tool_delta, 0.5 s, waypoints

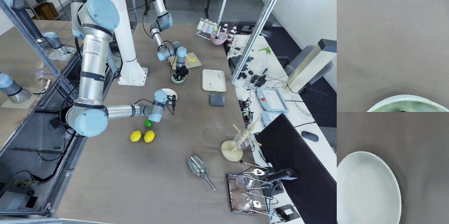R -37 915 735, 2 87 50, -4 50 -87, 32. L 110 963 1075, 0 100 1, -94 0 -33, 35. Camera 997, 1 81 58, 100 -1 0

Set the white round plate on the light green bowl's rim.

R500500500500500500501 L500500403500500500499
